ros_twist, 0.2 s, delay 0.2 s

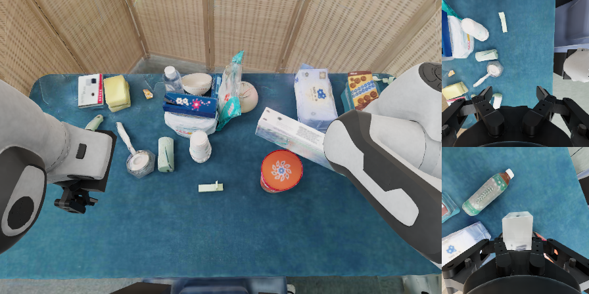R 466 -295 205, 0 1 -100, -91 41 0, 39. L 337 255 314, 4 1 -100, -100 0 -4, 85. Camera 220 1 830, 37 2 -93, 7 -100 1

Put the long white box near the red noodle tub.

right_twist: {linear: {x: -0.090, y: -0.046, z: -0.021}, angular: {x: -0.01, y: 0.01, z: 0.70}}
right_gripper: {position: 0.000}
left_twist: {linear: {x: 0.000, y: 0.000, z: 0.000}, angular: {x: 0.00, y: 0.00, z: 0.00}}
left_gripper: {position: 0.085}
